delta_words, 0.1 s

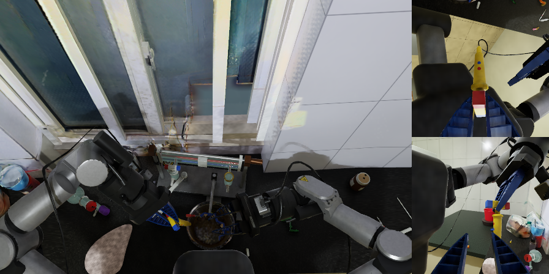R 8 916 198, -94 -15 -31, -31 -6 95, 30. L -102 887 200, 61 72 -33, 76 -41 50, 13. Camera 1316, -1 89 45, 100 2 0

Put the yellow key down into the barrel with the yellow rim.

R right 0 open 1 L right 10 up 1 away 15 tipnear 2 ccw 3 close 13
